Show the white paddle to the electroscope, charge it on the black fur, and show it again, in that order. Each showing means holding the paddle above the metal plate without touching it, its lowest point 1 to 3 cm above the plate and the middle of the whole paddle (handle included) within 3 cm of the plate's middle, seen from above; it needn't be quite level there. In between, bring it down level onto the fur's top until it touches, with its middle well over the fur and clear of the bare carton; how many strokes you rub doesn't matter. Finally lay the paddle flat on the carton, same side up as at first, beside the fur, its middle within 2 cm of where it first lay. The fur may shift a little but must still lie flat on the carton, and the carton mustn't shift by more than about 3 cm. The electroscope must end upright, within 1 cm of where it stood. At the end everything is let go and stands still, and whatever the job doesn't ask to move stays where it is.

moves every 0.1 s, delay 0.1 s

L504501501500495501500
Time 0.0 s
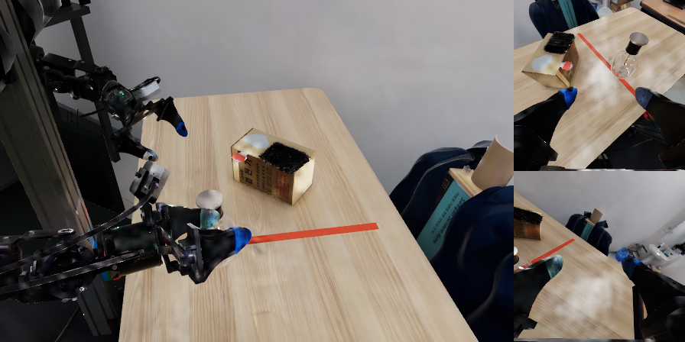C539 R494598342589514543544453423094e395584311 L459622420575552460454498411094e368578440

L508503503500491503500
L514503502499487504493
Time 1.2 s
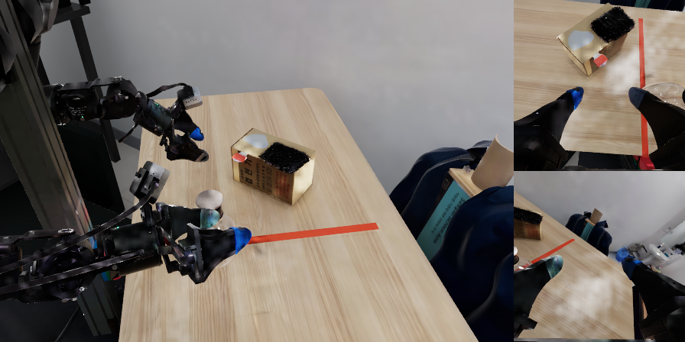C539 R494598342589514543544453423094e395584311 L475629427569571516526496404073e385597419

L525501502499482504495
L523502501499483504493
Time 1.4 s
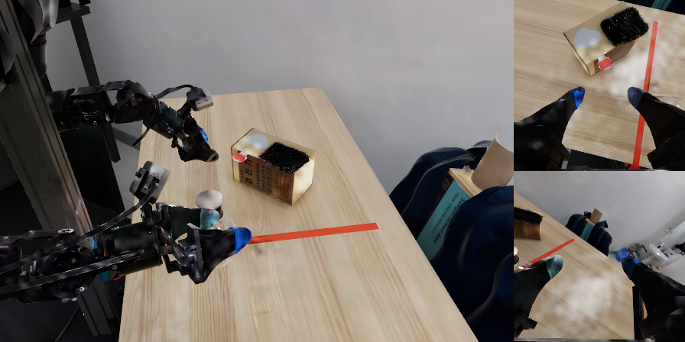C539 R494598342589514543544453423094e395584311 L478630428563574525540498408069e392600418

L522501499499485503495
L517500499499489503500
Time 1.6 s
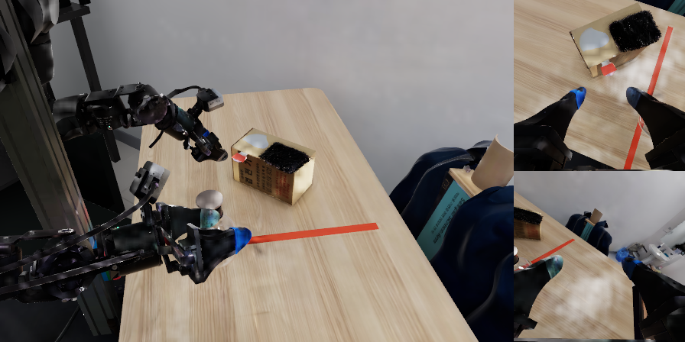C539 R494598342589514543544453423094e395584311 L482631430556576533551499414065e399601415

L514499498498492502500
L509499499499496500500
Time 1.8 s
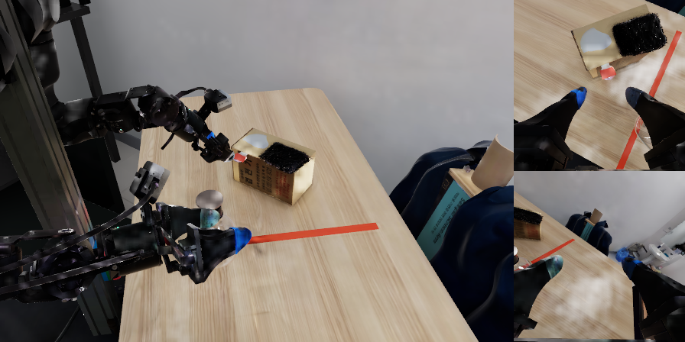C539 R494598342589514543544453423094e395584311 L484631429552577536557500418064e404601413

L505499499
hold
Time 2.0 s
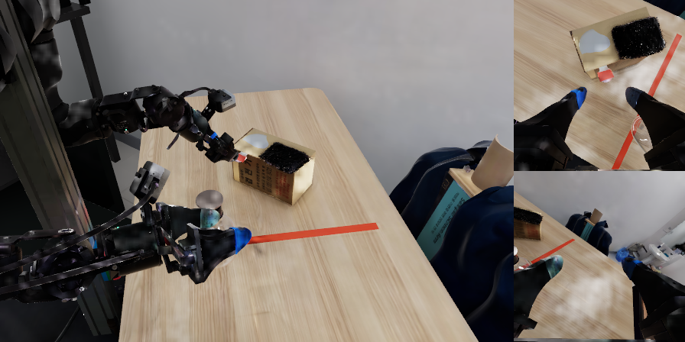C539 R494598342589514543544453423094e395584311 L485631429551578537559500419064e406601412

hold
L506507503500499500492
L510514506500498500492
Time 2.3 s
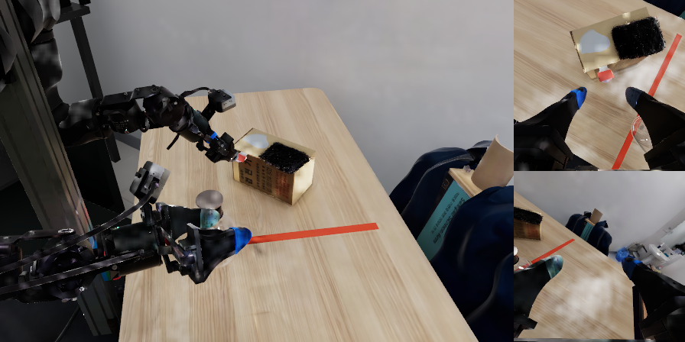C539 R494598342589514543544453423094e395584311 L486631429551577537559500419062e406601412

L512518508500498501487
L513517508500499500490
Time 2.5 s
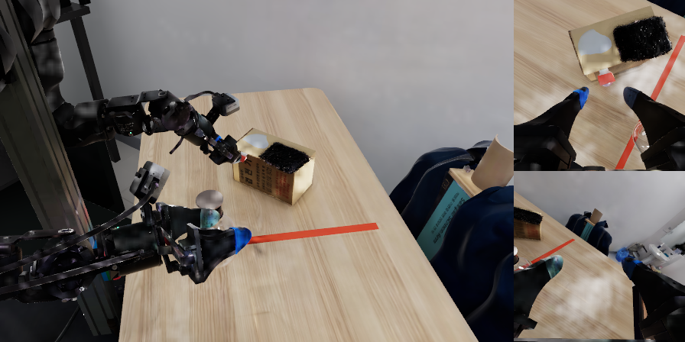C539 R494598342589514543544453423094e395584311 L488635431550577538560500420055e408601412

L511514507500499500489
L509512507500499500493
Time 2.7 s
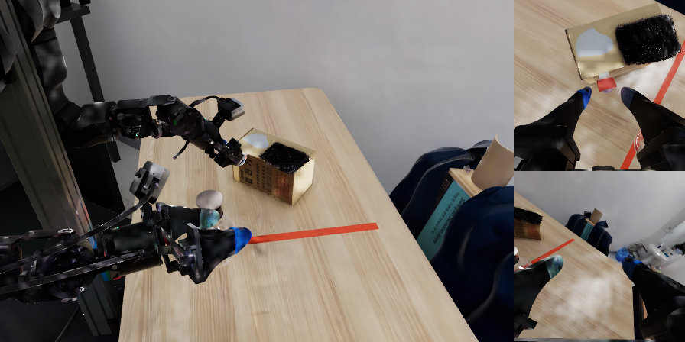C539 R494598342589514543544453423094e395584311 L490638432550577539561500421047e410601412

L506507503500500500470
L503502501500500500472
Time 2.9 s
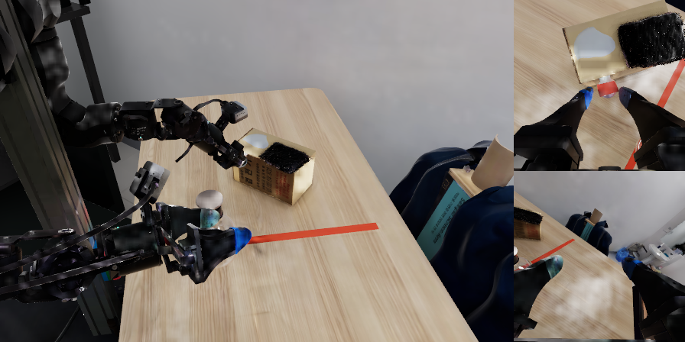C539 R494598342589514543544453423094e395584311 L491640434550577539562500421036e411601413

L502499499500500500485
L502499499500500500485
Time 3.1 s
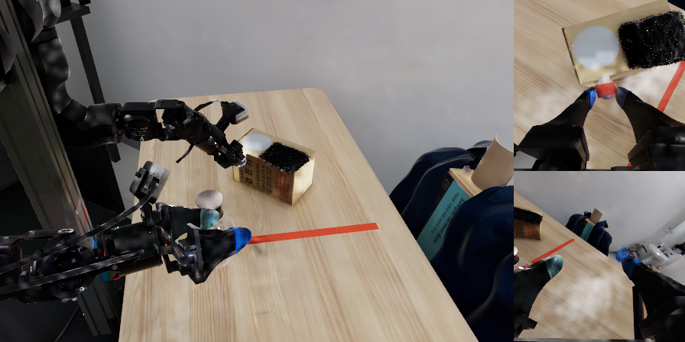C539 R494598342589514543544453423094e395584311 L492640434550577539562500421030e412601413

L502500499500501500485
hold
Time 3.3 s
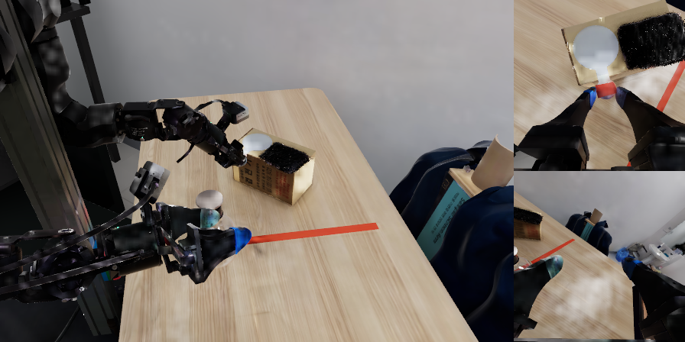C539 R494598342589514543544453423094e395584311 L492640434550577539562500421030e412601413

hold
hold
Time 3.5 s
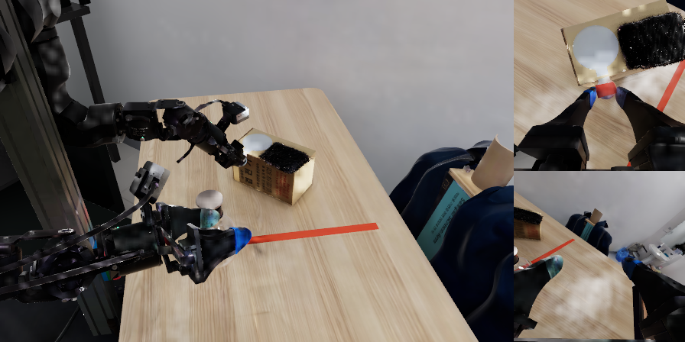C539 R494598342589514543544453423094e395584311 L492640434550577539562500421030e412601413

hold
L498485501
L497471502
L496461497500506498490
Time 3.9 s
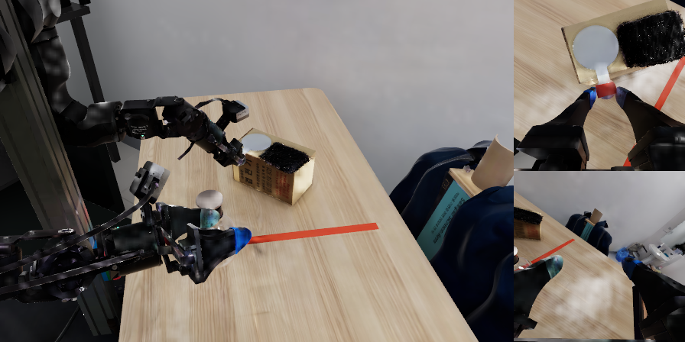C539 R494598342589514543544453423094e395584311 L491638433548579538561500421030e412601413

L492461491500513498490
L489473485501518498490
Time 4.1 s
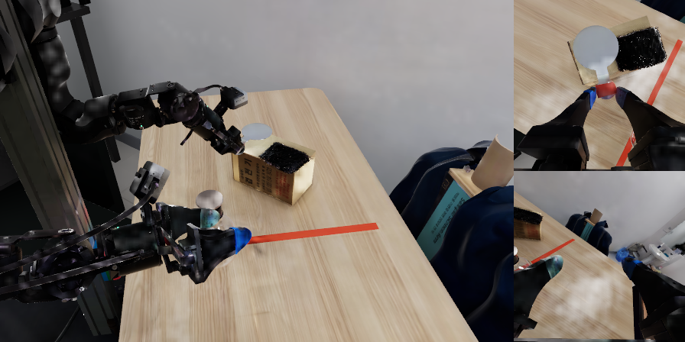C539 R494598342589514543544453423094e395584311 L491629432552578534556499417030e411601415

L487487482501520500490
L485497478501521501490
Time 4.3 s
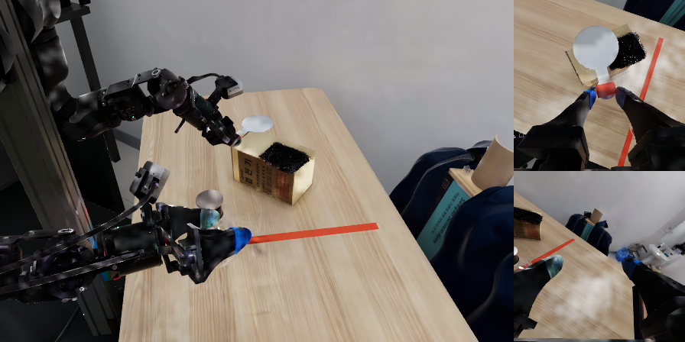C539 R494598342589514543544453423094e395584311 L489624429557577528545499411030e408602417

L486497479501521500490
L486498479501521501490e485497525
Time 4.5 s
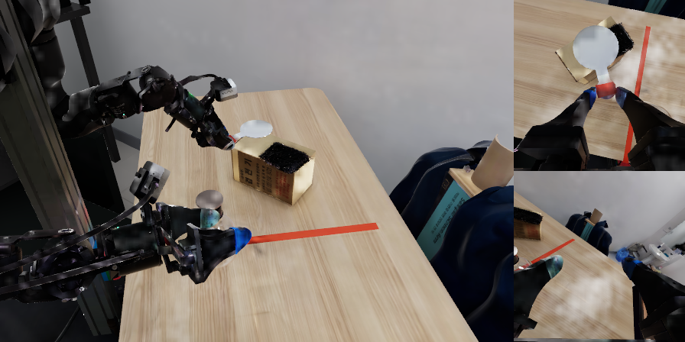C539 R494598342589514543544453423094e395584311 L487623424561577518530499405030e405602420

L487497480501521501490e488496526
L487497481502521500490
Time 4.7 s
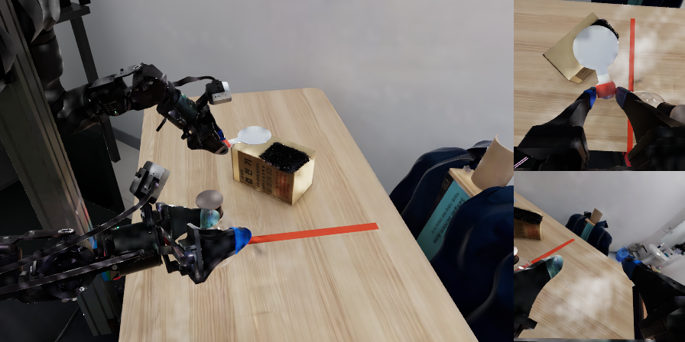C539 R494598342589514543544453423094e395584311 L485622419563577509516498401030e402601424

L487497479501521500490
L486498478501521501490
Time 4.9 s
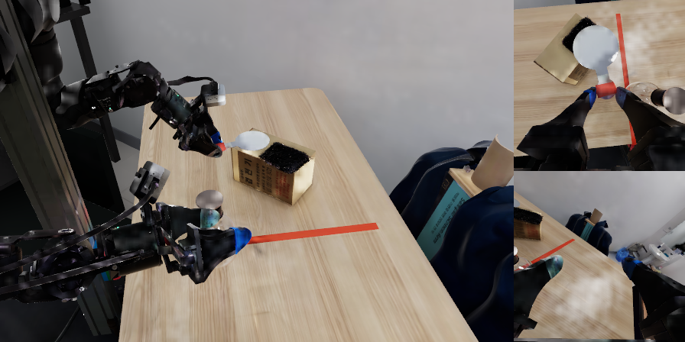C539 R494598342589514543544453423094e395584311 L483621414563577499500499400030e401601427

L487497479501521500490
L487497478501521500490
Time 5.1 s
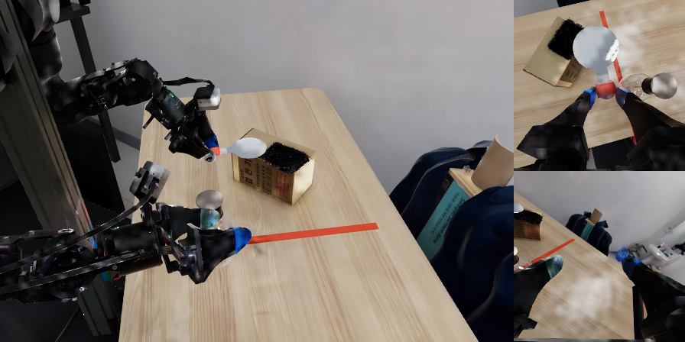C539 R494598342589514543544453423094e395584311 L481621410563577490485499401030e400600430

L487497478501521500490
L486499475500519500490
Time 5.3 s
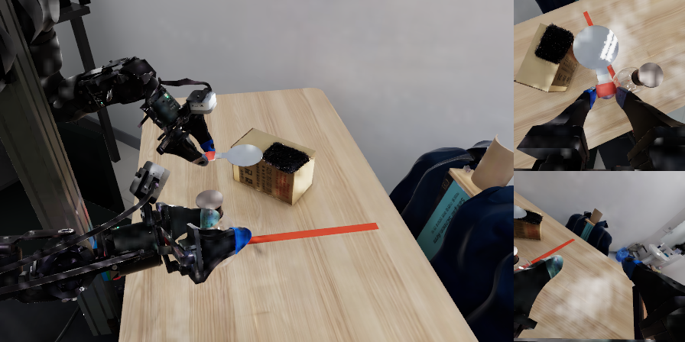C539 R494598342589514543544453423094e395584311 L479620405560577481470499405030e399599432

L486499475500517500490
L484501471500515500490
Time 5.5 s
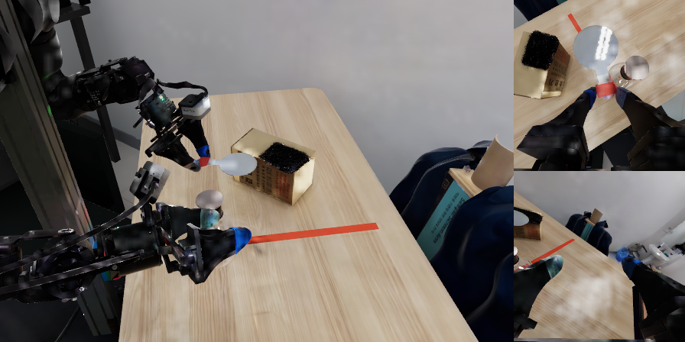C539 R494598342589514543544453423094e395584311 L476620400557577473458499409030e399599434

L483504468501512500490
L485504472500506500490
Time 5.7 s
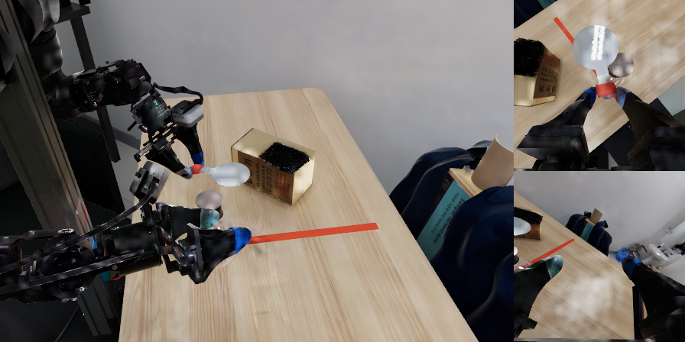C539 R494598342589514543544453423094e395584311 L473620394554578468449500414030e399599434

L487504477498502500490
L492502487
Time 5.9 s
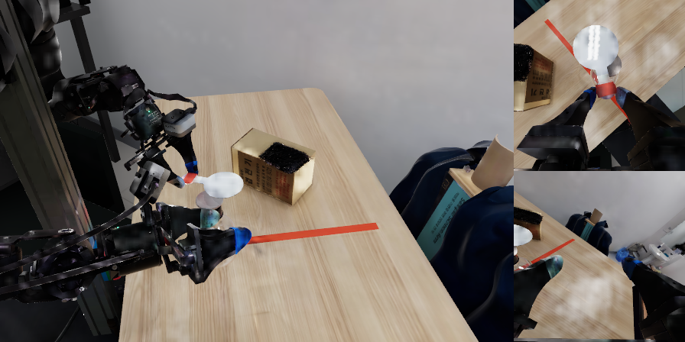C539 R494598342589514543544453423094e395584311 L471621389554578467446501416030e398599432

L495501494
L498500498
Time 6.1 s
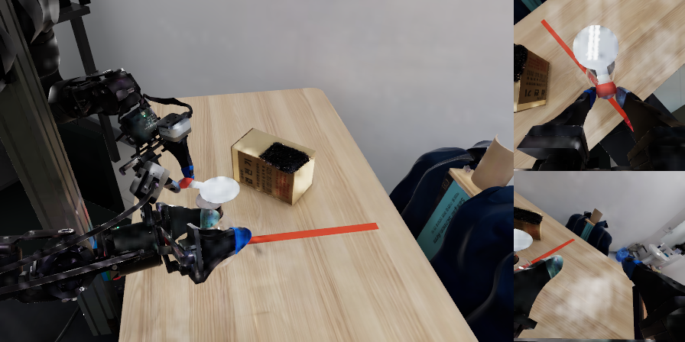C539 R494598342589514543544453423094e395584311 L470622387553577466446500416030e397599431

L499500498
L499500498e502500503
hold
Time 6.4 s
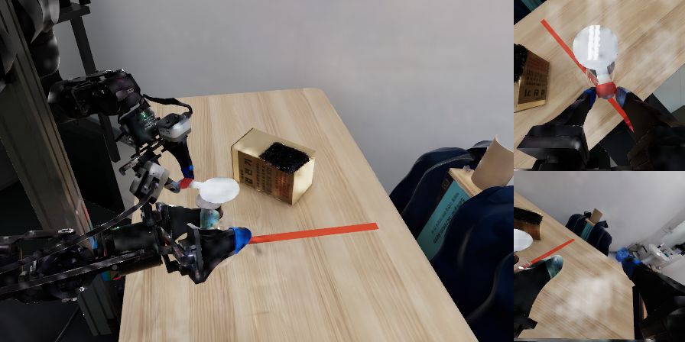C539 R494598342589514543544453423094e395584311 L469622387553577466446500416030e397599431

hold
hold
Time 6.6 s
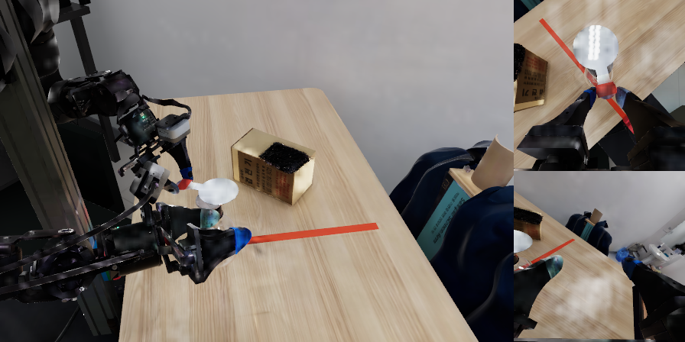C539 R494598342589514543544453423094e395584311 L469622387553577466446500416030e397599432

hold
hold
hold
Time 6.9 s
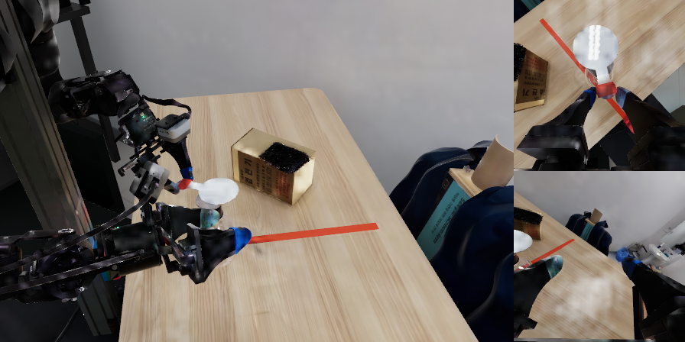C539 R494598342589514543544453423094e395584311 L469622387553577466446500416030e397599432

hold
hold
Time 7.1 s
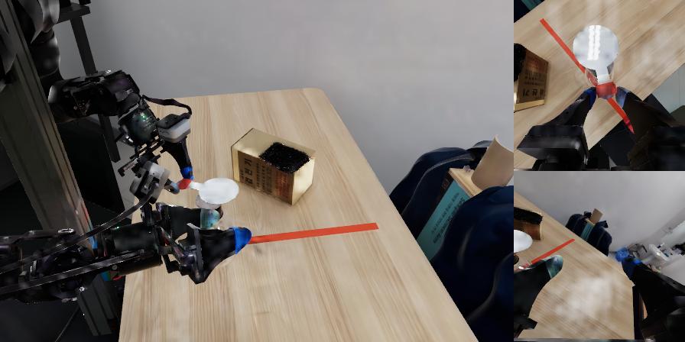C539 R494598342589514543544453423094e395584311 L469622387553577466446500416030e397599432

L507496512
L515493523500499500490
L527493533502490499490
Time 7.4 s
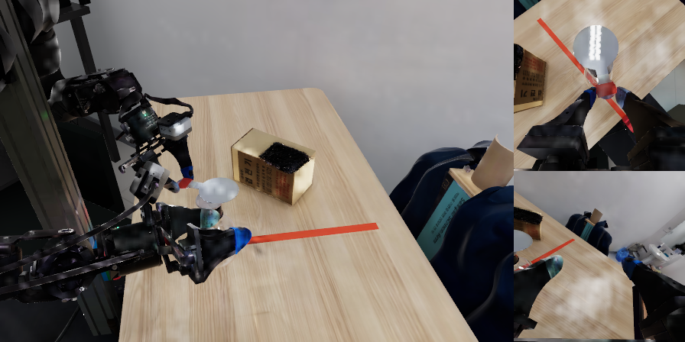C539 R494598342589514543544453423094e395584311 L470621389552577464446498416030e398599433

L531496533502483499490
L528501526500480500490
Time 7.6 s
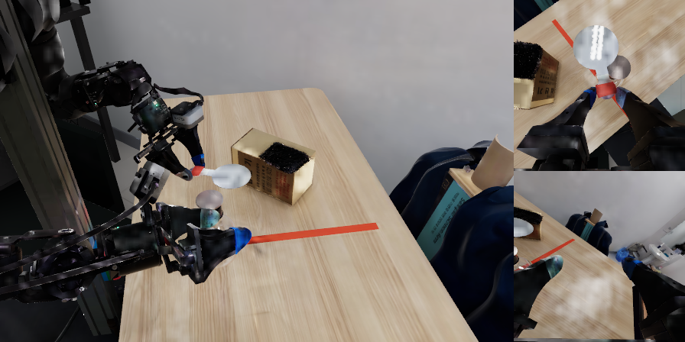C539 R494598342589514543544453423094e395584311 L477620397557577472456500410030e402599434

L525503518499479500490
L523504514499479501490
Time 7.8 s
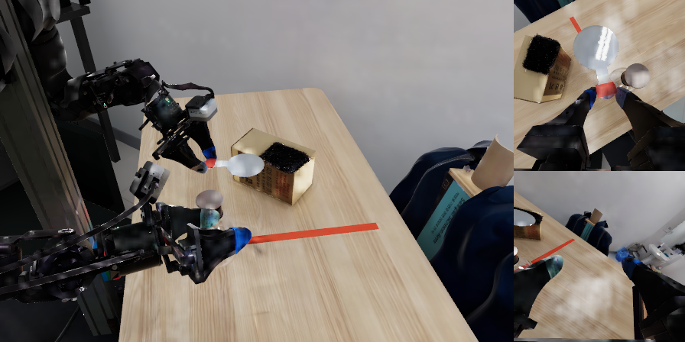C539 R494598342589514543544453423094e395584311 L481620401560577479466500406030e403600432

L523504513499479501490
L524503513499479500490
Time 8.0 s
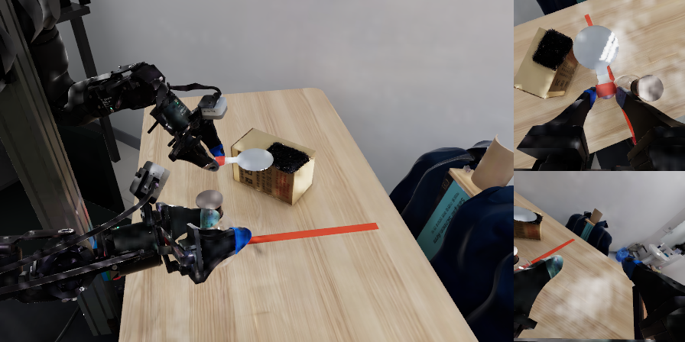C539 R494598342589514543544453423094e395584311 L486621404562578488481500402030e406601429

L523504513499480500490
L523504513499480500490e522499491
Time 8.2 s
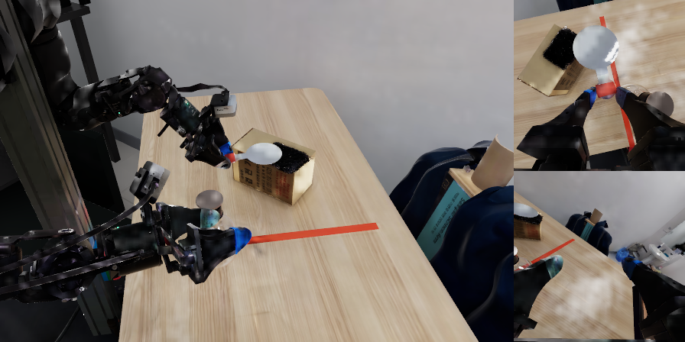C539 R494598342589514543544453423094e395584311 L490622408563577498496500400030e409601426

L523504513499479500490e524498491
L524503513500480500490
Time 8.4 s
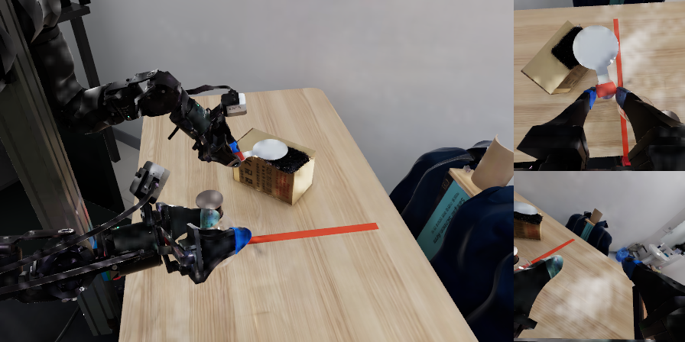C539 R494598342589514543544453423094e395584311 L494623411562578507512500401030e413601423

L523503511499481500490
L522505511499481500490
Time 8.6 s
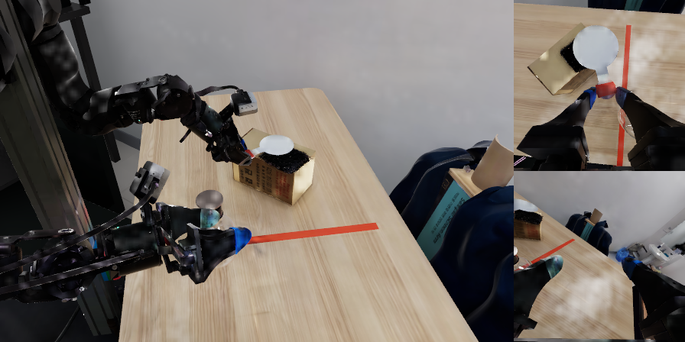C539 R494598342589514543544453423094e395584311 L498624414561578516526500403030e418600421

L521507511500482500490
L517514508499486500490
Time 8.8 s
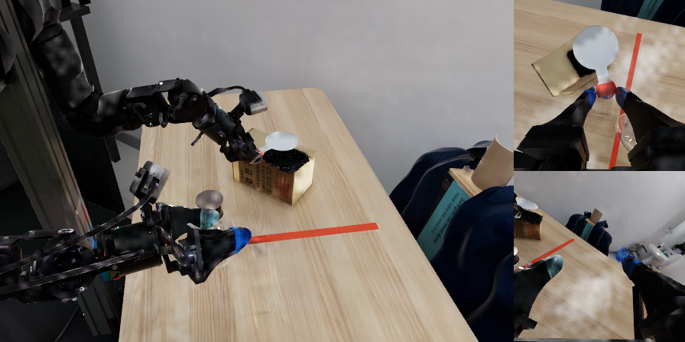C539 R494598342589514543544453423094e395584311 L503626417558578525539500408030e422599418

L514521505499489500490
L505526501499494501490
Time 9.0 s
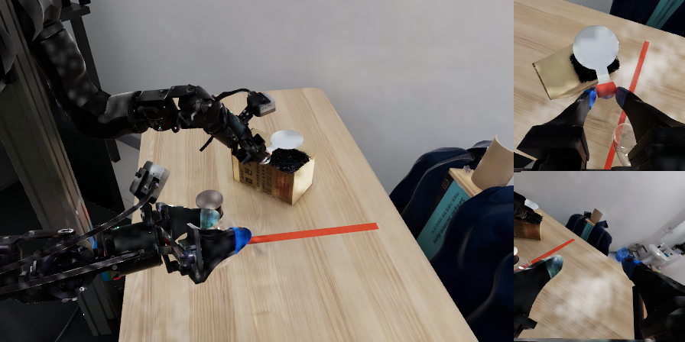C539 R494598342589514543544453423094e395584311 L506628419556577531548500412030e425598416

L500525497
L498520498
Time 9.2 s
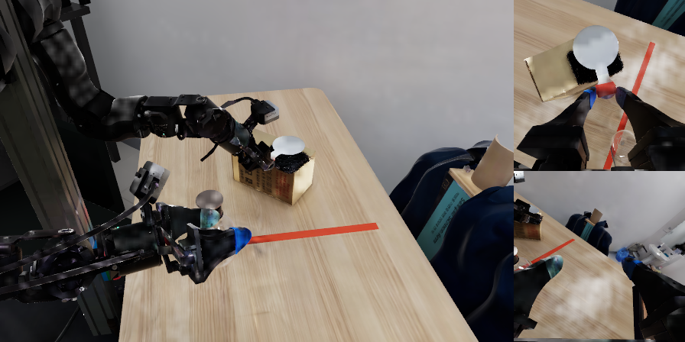C539 R494598342589514543544453423094e395584311 L508633420556576532551499414030e426598414

L496518498
L494511499
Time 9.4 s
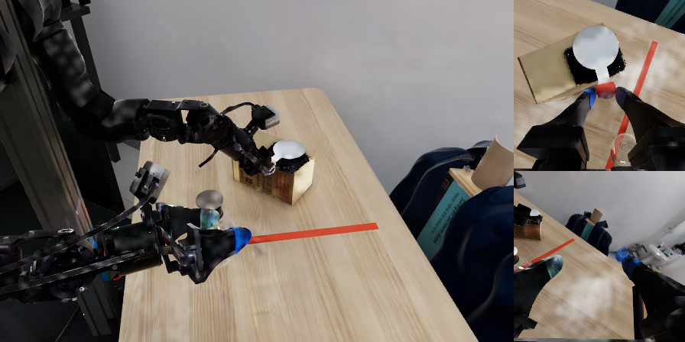C539 R494598342589514543544453423094e395584311 L508635420556576533551499414030e426598413

L492507500
L492504502
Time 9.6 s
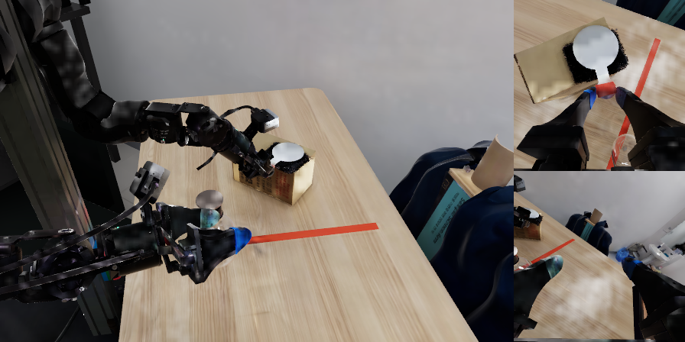C539 R494598342589514543544453423094e395584311 L507637420556577532551499414030e425598413

L492504503
L497504501
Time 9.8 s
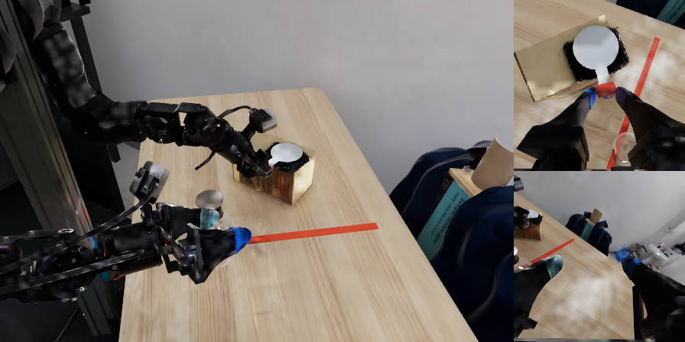C539 R494598342589514543544453423094e395584311 L506637420556577532551499414030e424599413

L501504497
L504504494
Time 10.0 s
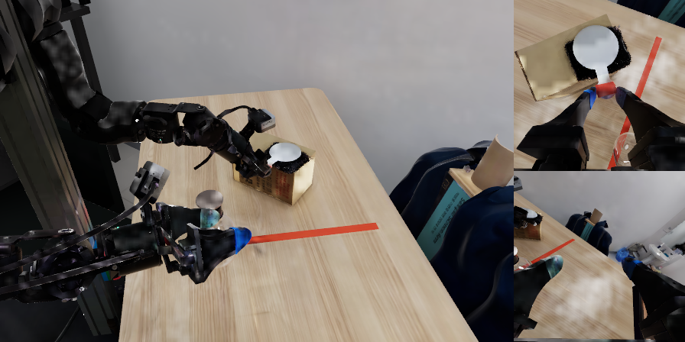C539 R494598342589514543544453423094e395584311 L506637420556577532551500414030e424599414

L506503492
L503503492
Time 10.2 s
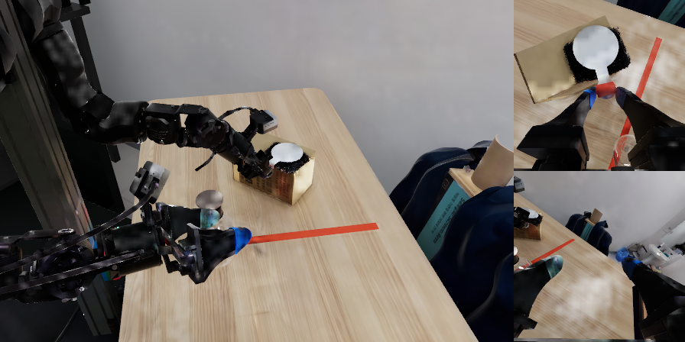C539 R494598342589514543544453423094e395584311 L508638420556576533551500414030e425598413

L500503495
L499503497
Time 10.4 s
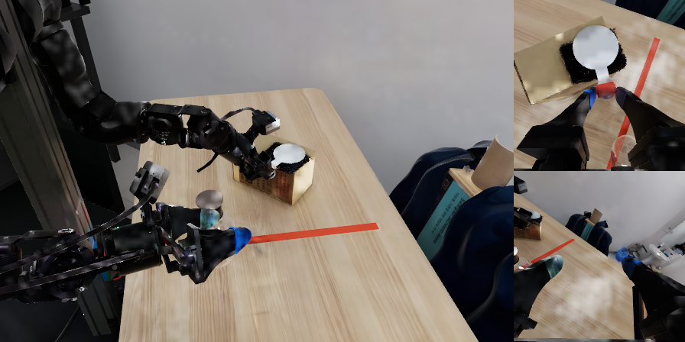C539 R494598342589514543544453423094e395584311 L508637419556576533551500414030e426598413

L499503497
L499503497
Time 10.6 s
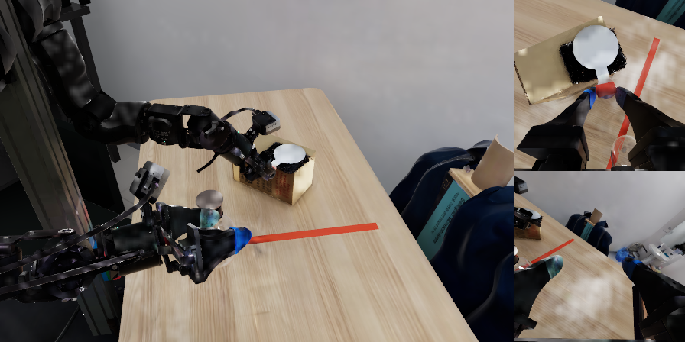C539 R494598342589514543544453423094e395584311 L508637419556576533551500414030e426598412

L498503497
L498503498
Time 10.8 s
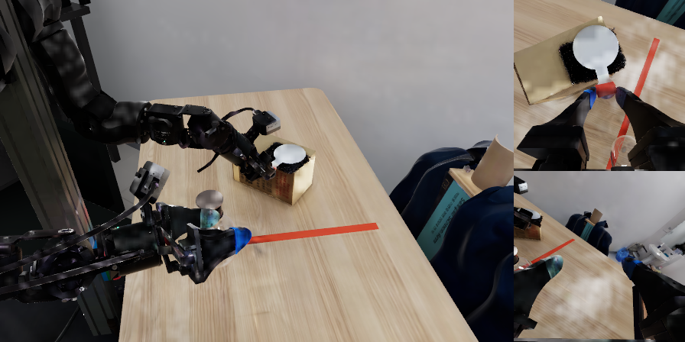C539 R494598342589514543544453423094e395584311 L508638419556576533551500414030e426598412

L498503498
L499502498
L499502499
L499501499
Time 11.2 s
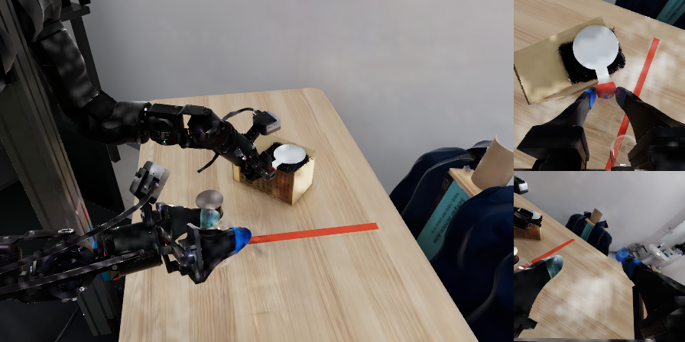C539 R494598342589514543544453423094e395584311 L508638419556577533551500414030e426598412

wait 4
L496488497
L493475495
